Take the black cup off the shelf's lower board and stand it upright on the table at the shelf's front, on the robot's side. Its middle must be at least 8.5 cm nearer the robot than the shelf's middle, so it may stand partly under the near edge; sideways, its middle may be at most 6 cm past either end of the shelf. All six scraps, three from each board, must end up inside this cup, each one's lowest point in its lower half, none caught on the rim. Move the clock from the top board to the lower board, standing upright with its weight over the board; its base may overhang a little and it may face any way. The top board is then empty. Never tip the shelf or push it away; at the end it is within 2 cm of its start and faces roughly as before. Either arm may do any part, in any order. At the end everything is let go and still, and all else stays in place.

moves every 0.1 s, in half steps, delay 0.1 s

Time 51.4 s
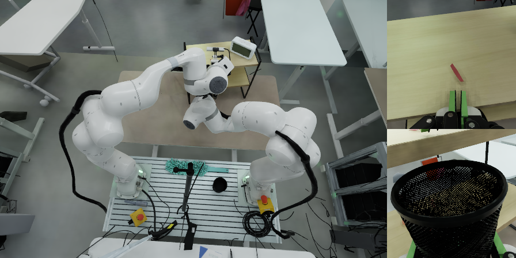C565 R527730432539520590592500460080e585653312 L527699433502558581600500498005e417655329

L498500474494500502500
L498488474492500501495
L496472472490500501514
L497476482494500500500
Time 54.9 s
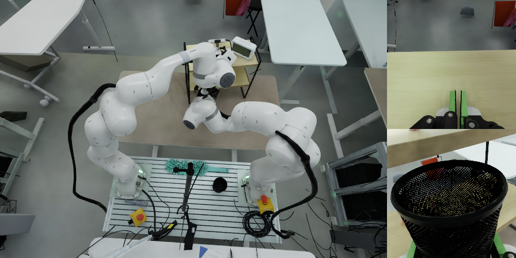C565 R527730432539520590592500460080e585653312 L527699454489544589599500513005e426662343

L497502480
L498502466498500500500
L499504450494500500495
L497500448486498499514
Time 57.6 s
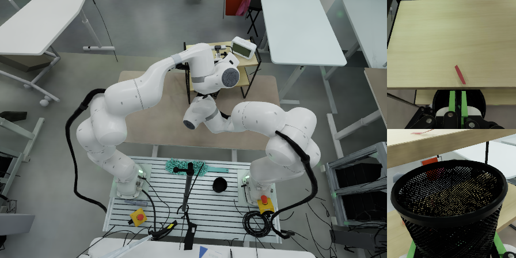C565 R527730432539520590592500460080e585653312 L526696428490565575599500513005e421657333

L499504572522500503500
L501506572522500501500
L499500540514498501492
L500506528510498501486
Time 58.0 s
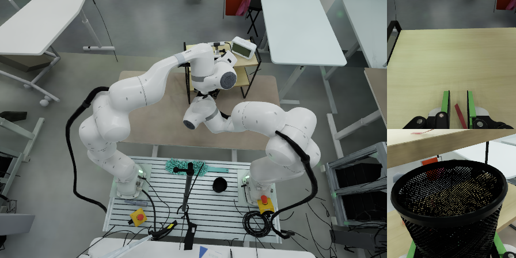C565 R527730432539520590592500460080e585653312 L525696441488553584599500514018e423659336

L500508534514498501489
L501518522510500501500
L506522496
L504506472
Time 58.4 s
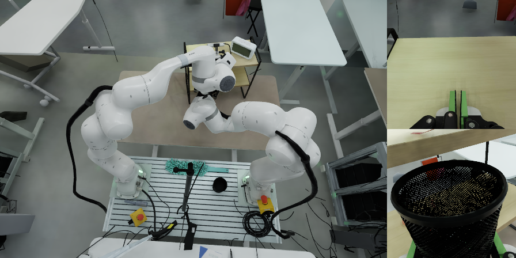C565 R527730432539520590592500460080e585653312 L525699446487547587599501514005e424660338

L500502468
L502506468488498497495
L502502468478498495514
L504500464478500497500
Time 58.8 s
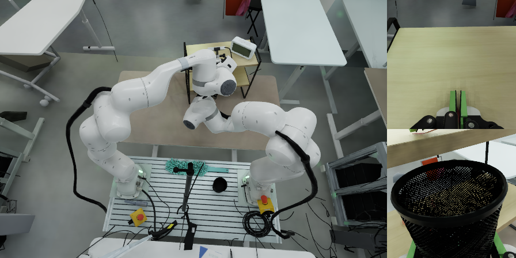C565 R527730432539520590592500460080e585653312 L525700439488554583599500514003e423659336

L504502462486500499500
L503502460490500499493
L502500466490500501486
L500500474492500501489
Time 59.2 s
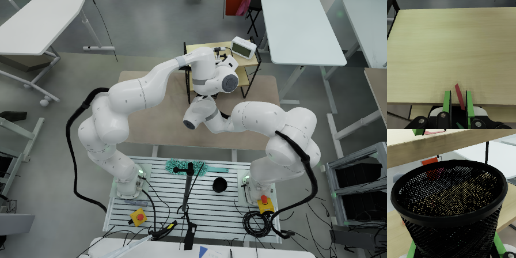C565 R527730432539520590592500460080e585653312 L526700432489560579599500514012e422658334

L500488476492498499500
L500472472490500499500
L501474480492500501500
L499494492
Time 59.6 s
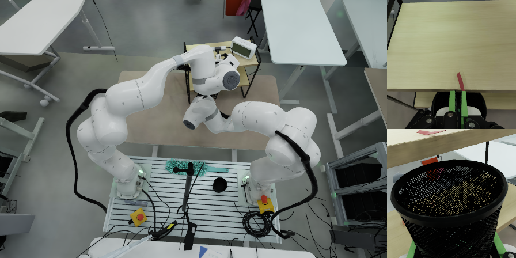C565 R527730432539520590592500460080e585653312 L526696427489564576599500514005e422657332

L502510502
L504504502
hold
hold
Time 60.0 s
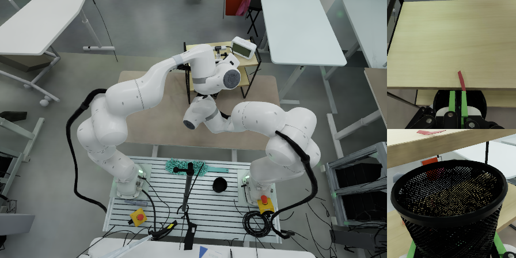C565 R527730432539520590592500460080e585653312 L526696427489565575599501514005e422657332

hold
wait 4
L496500528510504499490
L494500559518508501495
L493506575522510501495
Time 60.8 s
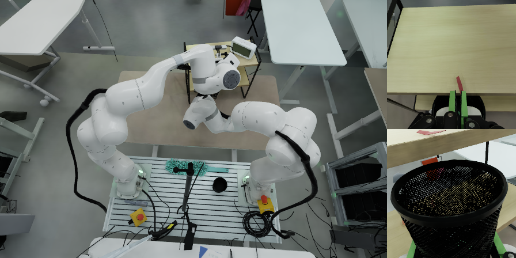C565 R527730432539520590592500460080e585653312 L526696433490560580599500512000e422657333

L492504571520510503500
L497500540514508501500
L497512520508504499500
L497520512506504500500
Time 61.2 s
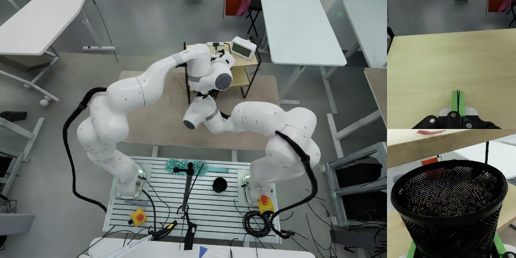C565 R527730432539520590592500460080e585653312 L525697443494551586600500507000e421658335

L498520500
L499512488
L500500472496500500500
L500502466492500501500
